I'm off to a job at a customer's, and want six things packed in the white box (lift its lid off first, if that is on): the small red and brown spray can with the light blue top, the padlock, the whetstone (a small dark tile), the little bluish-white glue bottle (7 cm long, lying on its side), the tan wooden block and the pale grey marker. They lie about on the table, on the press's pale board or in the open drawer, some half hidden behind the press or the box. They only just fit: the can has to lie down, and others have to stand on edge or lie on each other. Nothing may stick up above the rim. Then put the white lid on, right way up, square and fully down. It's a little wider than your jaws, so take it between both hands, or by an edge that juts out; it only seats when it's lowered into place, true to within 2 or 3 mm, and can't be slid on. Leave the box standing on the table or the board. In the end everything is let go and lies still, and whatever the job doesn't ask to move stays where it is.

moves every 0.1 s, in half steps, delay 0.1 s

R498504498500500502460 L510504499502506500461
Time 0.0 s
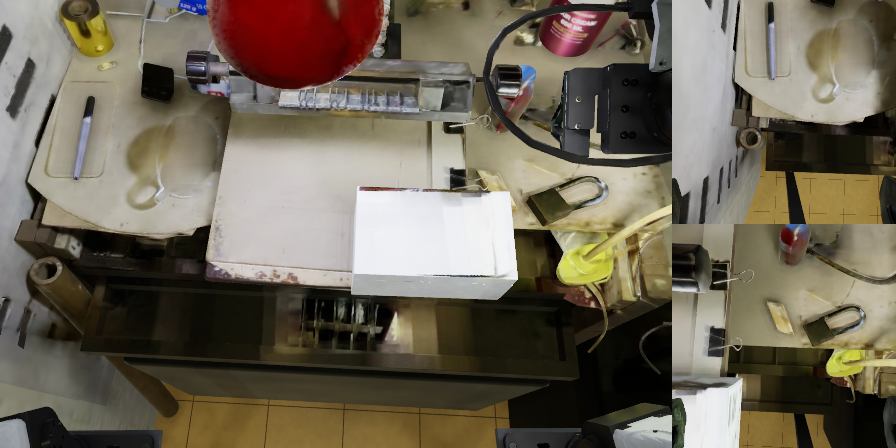C567 R561602318502591542600499498098 L409604314502589546600499498098

R495508497500500502460 L522508499506512497461
R479536479492498511460 L562514495509532493479
R464558461485496520460 L600514494513552490500
R446580437474494530460 L646522489518576485500
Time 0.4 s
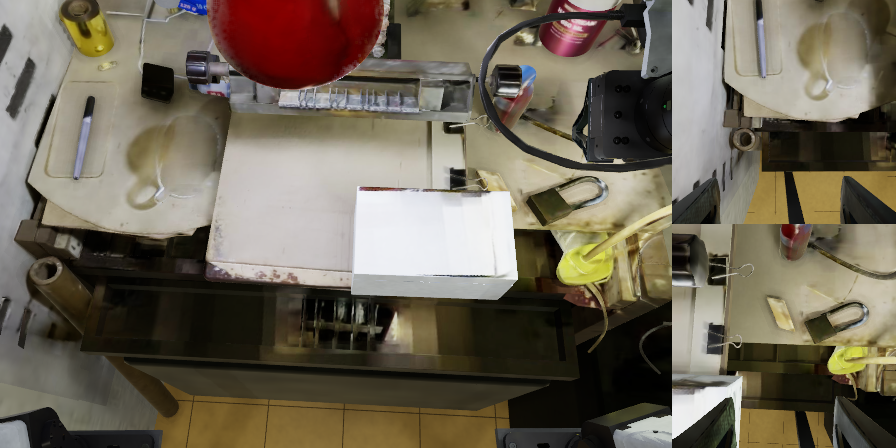C567 R560606317501592539600500498040 L413607313507589546599498490060

R436586424467494535470 L672530487521592481500
R444574433470496531485 L680540486521596475500
R456562448477498526500 L678540490520596473500
R471540470488500518500 L679534496522596473500
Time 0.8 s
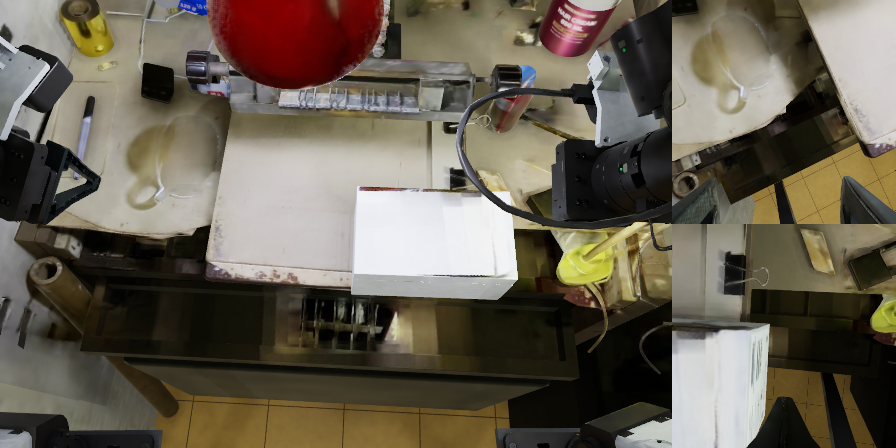C567 R553621306488597523599512500000 L438615309534585540585491448060

R481528483496500513500 L682528498524596472500
R487510492499500508500 L684518500528596472500
R491504495501500506500 L686512497530594473500
R493500497 L680502488532588473500
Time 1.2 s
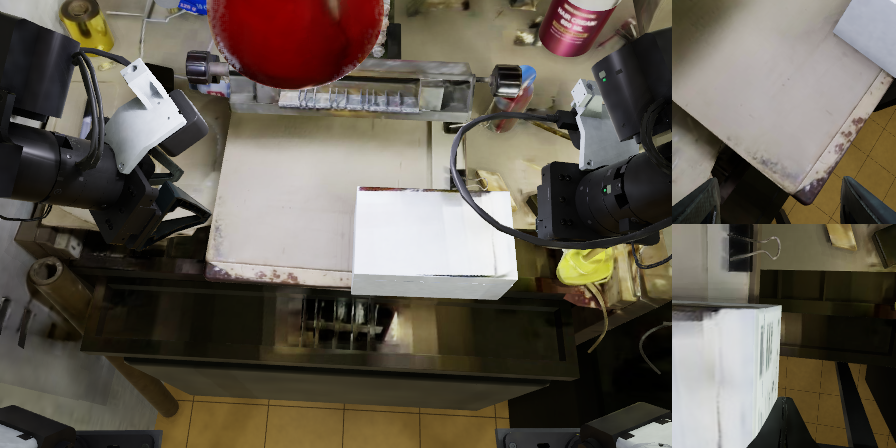C567 R550625303484597519599517499000 L465623308559577522548488413060

R495500495 L675498479532584473500
R497500492 L644494475529568476500
R497502492 L618490475523556476500
R497502492 L581482484515538480500
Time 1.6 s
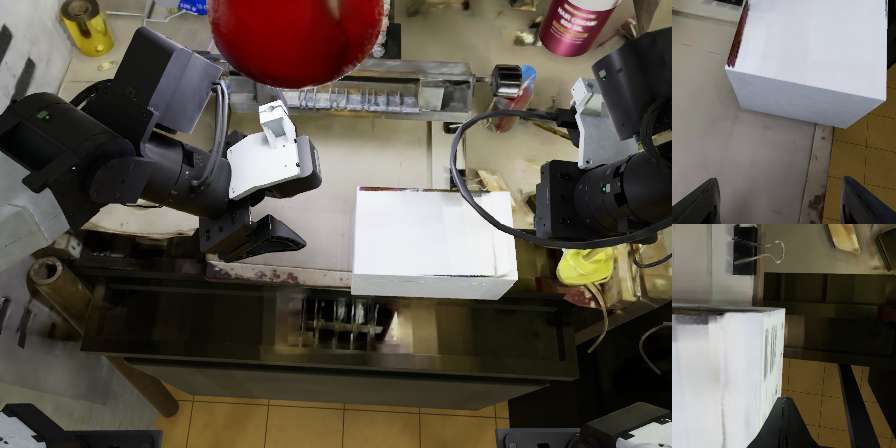C567 R550625303483596520598518499000 L489628304571571503509495401060

R499502494 L555478492509526480500
L534478499506516485500
L522478499504512487500
L516480500503508492500
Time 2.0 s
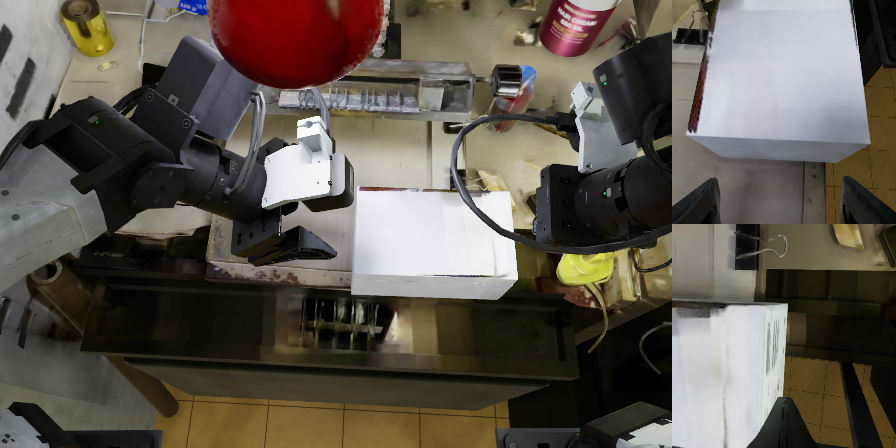C567 R549625303482596520598519499000 L496629303574567497498498400060

L514480498501508492500
L512480498501506492500
L512482498501506492500
L510486497501506494500
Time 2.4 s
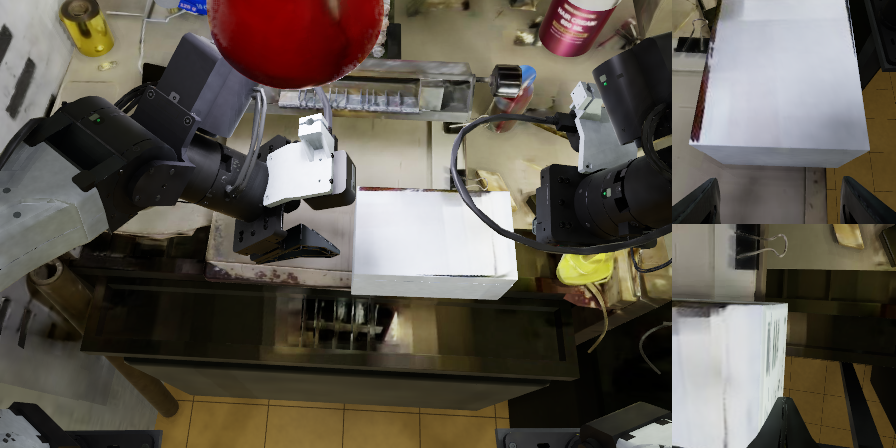C567 R549625302482596519598519499000 L497628303575566497497499400060

L506490499
L504496499
hold
hold
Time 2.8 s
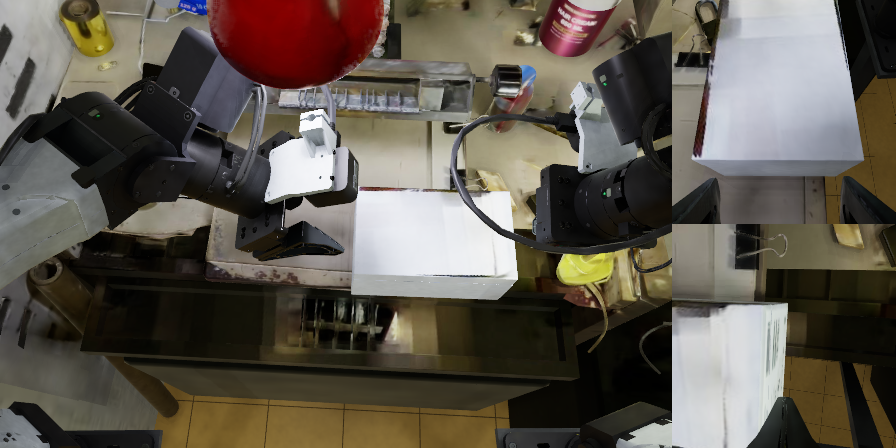C567 R549625302482596519598519499000 L498626303577564495494500400060

hold
R500502500 L498504500
R500506498 L498506500
R499520496500498500500 L498518502
R497530496 L501528504
R494536501502496500500 L502542502498502502500
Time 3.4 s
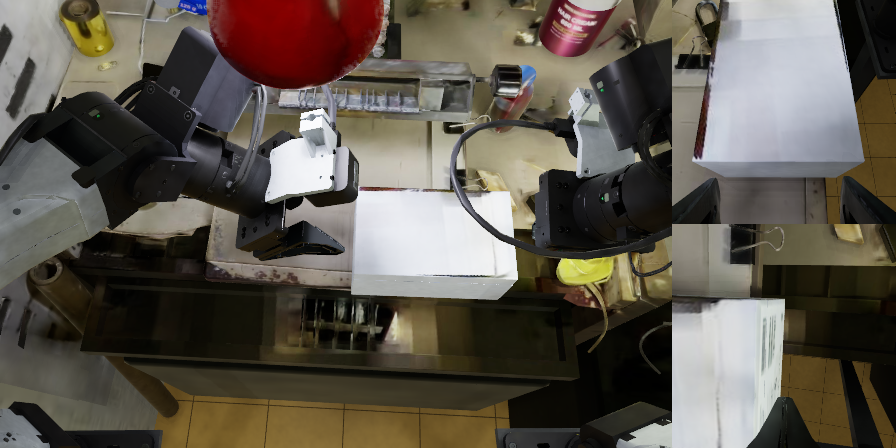C567 R550628301482597518598518499000 L499626303577563495494500400060

R489534508 L504554497
R479520511504496501500 L510544497
R473508512506498501500 L518528495
R470494514507498507500 L520508497502502498500
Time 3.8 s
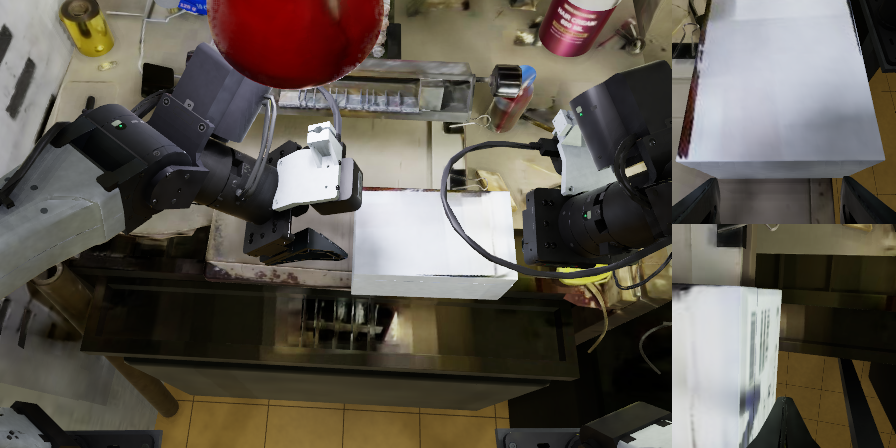C567 R548633301482597517598518502000 L500632303577564494492500400060

R472490514505498509500 L516498498501502496500
R478492513503498510500 L510494501
R476490514503498510500 L512492500501500494500
R476490514503496510500 L510494501
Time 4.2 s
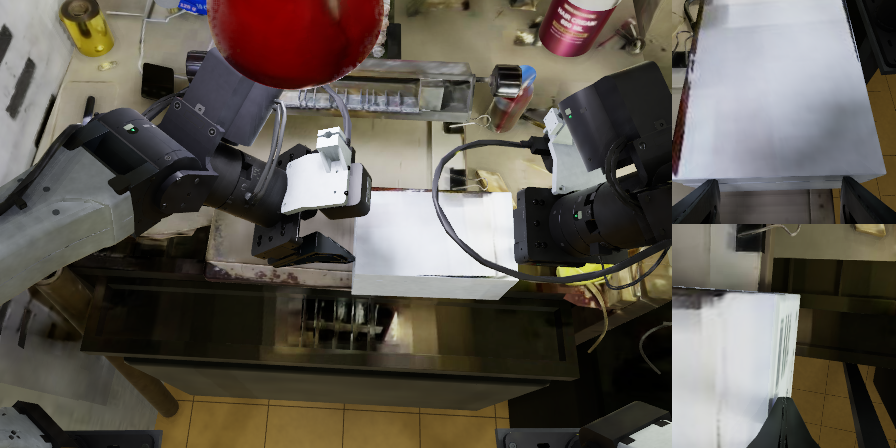C567 R546633301481596518598519502000 L502632303577563493491500400060

R478490513505496509500 L510494501
R478490513505496509500 L510494501
R478490515505496509500 L510494501
R478490513505496509500 L510494501
R478490513505496509500 L510494501
R478490513505496509500 L510494499
R478492513503496510500 L510494499
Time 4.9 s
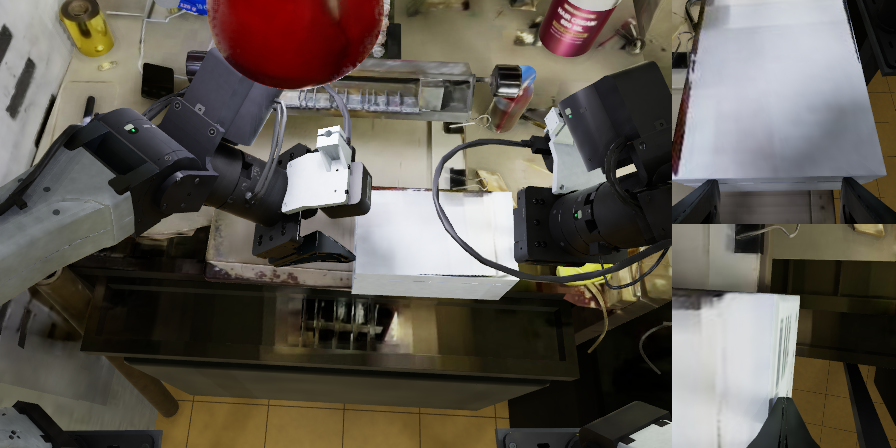C567 R546633301481596518598519501000 L502632303577563494491500400060

R477490511503496510500 L508494499
R477490511503496510500 L508494499
R477490511503496510500 L508494499
R477490511503494510500 L508494499
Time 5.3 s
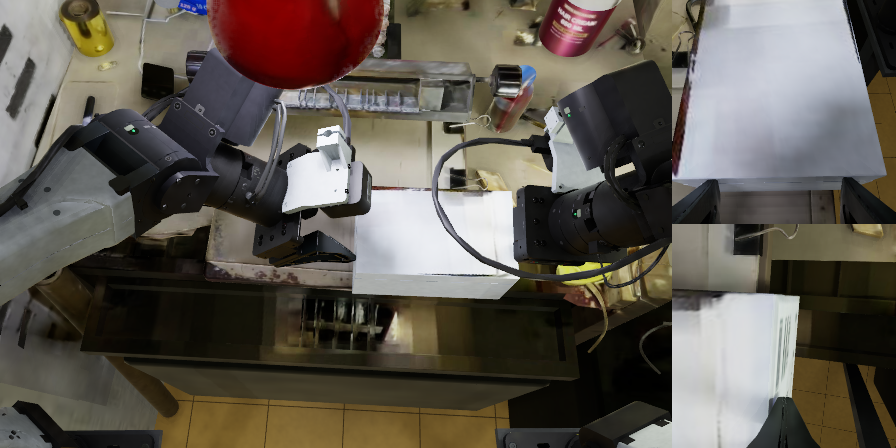C567 R546633301481597518598519500000 L502632303577563494492500400060

R477490509503494510500 L508494499
R477490509503494510500 L508494499
R477490509504494512500 L508494499
R477490509504494512500 L508494499
R477490509504494512500 L508494499
R477488509504494512500 L508492499520504497500
R477486509504494512500 L508488501538504497500
R477476509503494510500 L508478501546502497500
R477466509503494510500 L508468503546504497500
R477458507504494512500 L509456505542504496500
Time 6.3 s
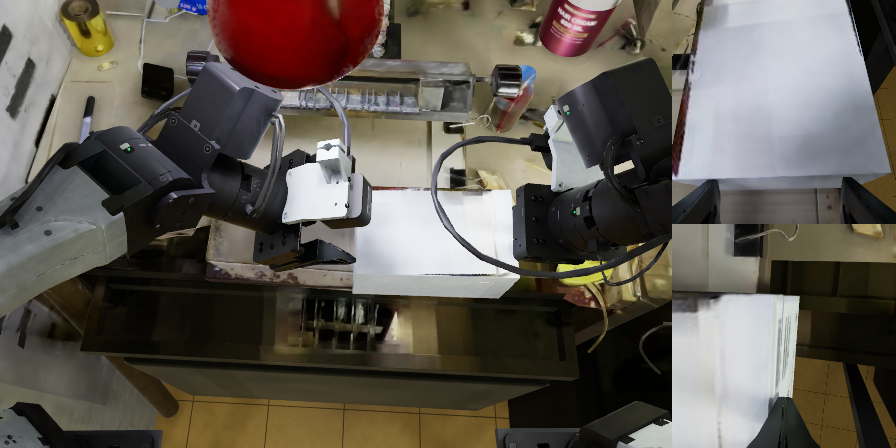C567 R546632302482597518598519500000 L502632303577564501493510401060

R479456507506494511500 L508454503542506496500
R480466501503494510500 L512460498499508494500
R482476499501494510500 L511466494457508494500
R482484499499494508500 L513474492453508495500
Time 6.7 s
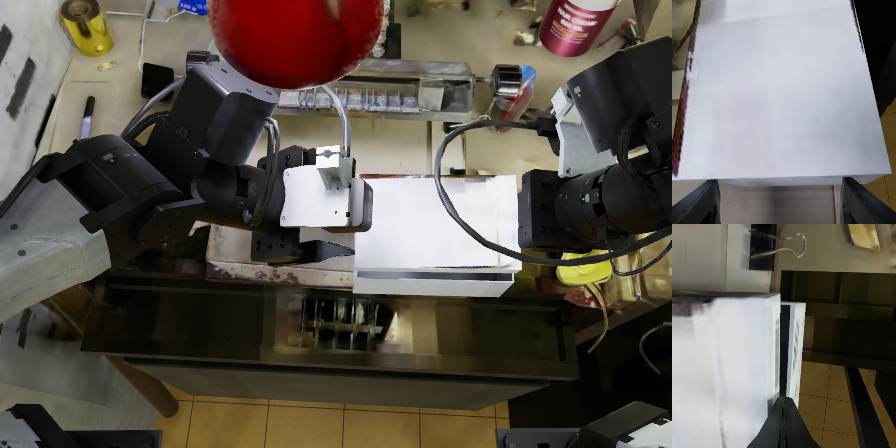C567 R546627303481596521598519501000 L501628304576564507493519402060

R479488497497494508500 L512478486465508493500
R479492493495494511500 L509478480483504492500
R478492491497494510500 L510474482491506491500
R479490493498494512500 L510474484495506491500
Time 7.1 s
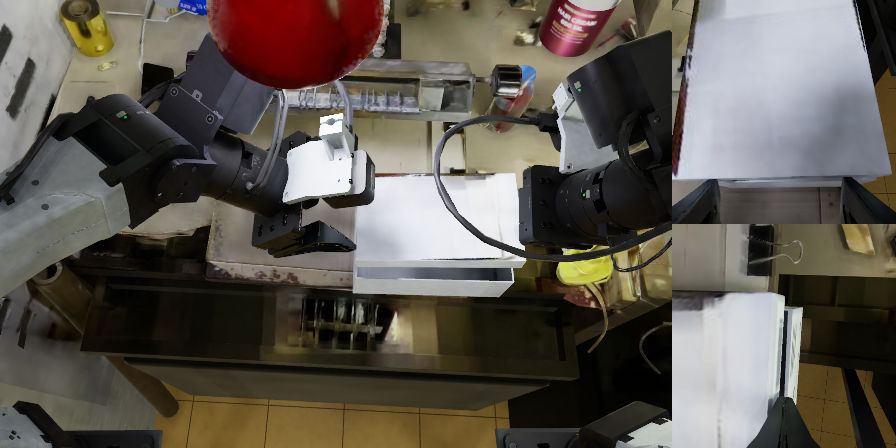C567 R546627304482596521598518500000 L502628304576565497494503400060

R479490493497494510500 L510474486497506490500
R479490497499494510500 L511474490499506490500
R479492497499494510500 L511474492499506490500
R480492499499494510500 L511476492501506492500
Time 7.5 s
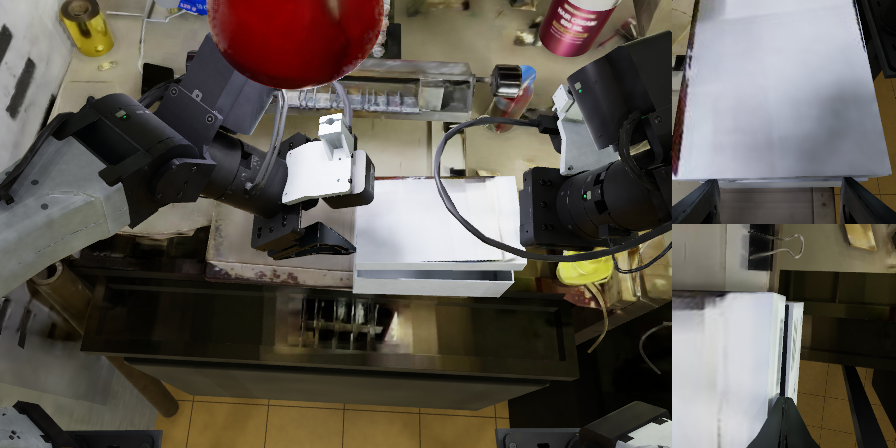C567 R546627303482596520598518501000 L501628304576565495494501400060

R480492499499494510500 L511476492501506492500
R480492499501494510500 L511476492501506492500
R480492499501494510500 L511476492501506492500
R480494499501494510500 L511476492501506492500
R480494499499494510500 L511476494501506492500
R482494499499496510500 L511476494503506492500
R482492501501496510500 L511476494503506492500
R482492501501496510500 L511476494503506492500
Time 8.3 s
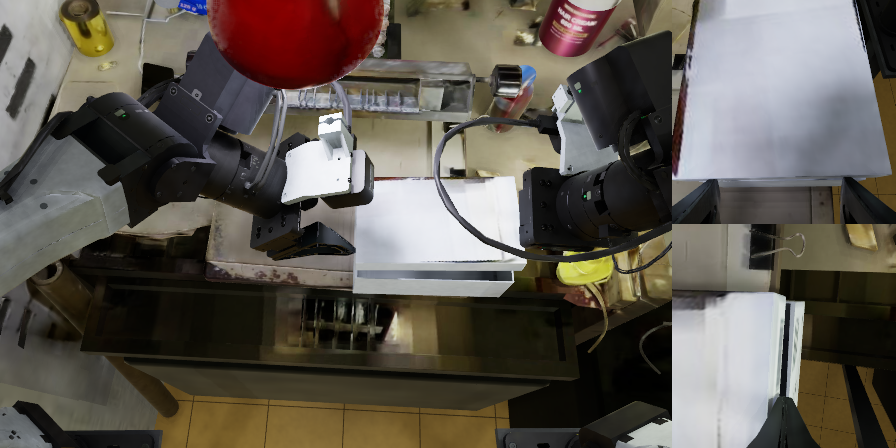C567 R546627303482596520598519501000 L501628303576565495494500400060

R476492499501496510500 L507476495533508491500
R472492500501496510500 L502476498566508492500
R462492500501496510500 L494476499555508492500
R458490504501496510500 L490472501535508493500
R449488507501498510500 L483472507509508493500
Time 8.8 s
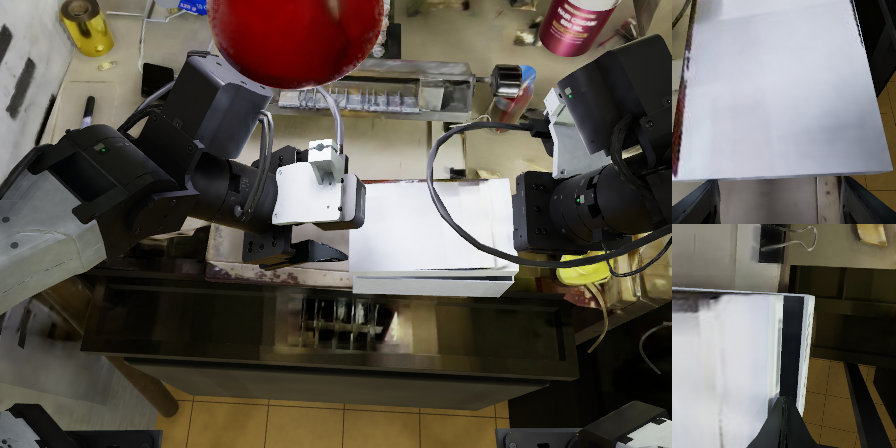C567 R544627302481596519598519502000 L499628302576565505493515401060

R439488511503500510500 L472480504495508493500
R432486508503500510500 L465478499487508492500
R431486510506500511500 L465472497484508490500
R433486510506502511500 L465466497484508490500
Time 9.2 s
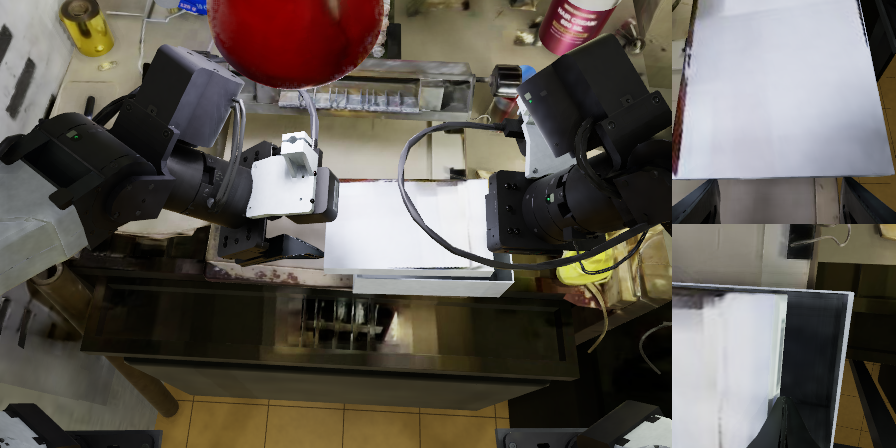C567 R537626301481597518598519502000 L493628303575566500493509401060

R433488512505502509500 L465466499482506490500
R433490512505502509500 L465470499488506490500
R433490512505502507500 L464478499495506491500
R431490512505502509500 L463482497501508492500
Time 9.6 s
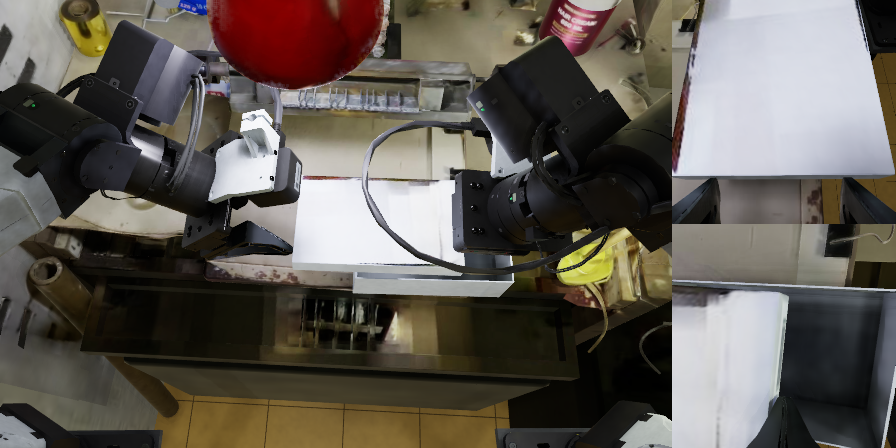C567 R530626301481597517598519502000 L485626303576565494493499400060

R429486514508502511500 L461480498503508492500
R427486515508502511500 L461478496505508491500
R425486515510502511500 L459478494505506491500
R426486519516502512500 L458476492505506493500
